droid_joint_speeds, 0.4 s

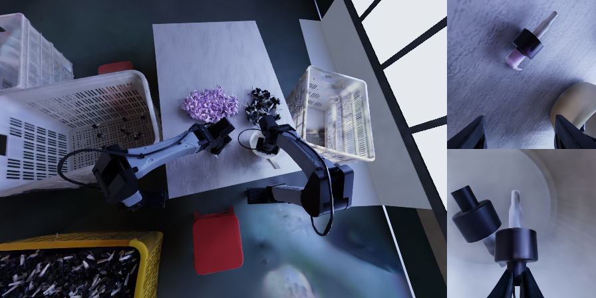R joints 10 86 50 -56 12 29, 231 -305 55, 2 -21 -98, -32 -93 20, 8. L joints -56 110 84 -38 3 -99, 252 -81 102, 21 -40 -89, 63 -65 43, 50. Camera 31 -11 745, 29 -10 -95, -3 -100 9

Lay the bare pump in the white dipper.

[0.00, -0.01, 0.01, 0.00, 0.01, 0.01, 1.00, -0.10, 0.04, 0.02, -0.28, -0.23, 0.06, 0.48]
